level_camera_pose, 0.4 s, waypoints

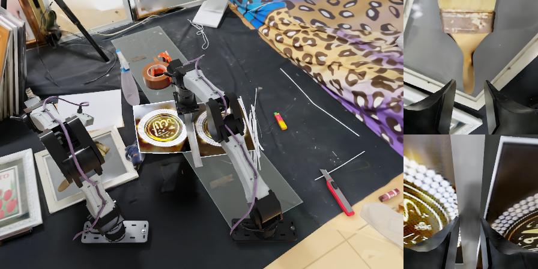R -51 1019 871, -3 98 19, 98 0 20, 27. L -426 942 631, 17 95 25, 86 -2 -51, 39. Camera 1040, 0 79 61, 100 0 0
R487755468497598519598500520027 L393736408517595525586498449039

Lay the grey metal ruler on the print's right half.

R487748468497598520598499520013 L394736408
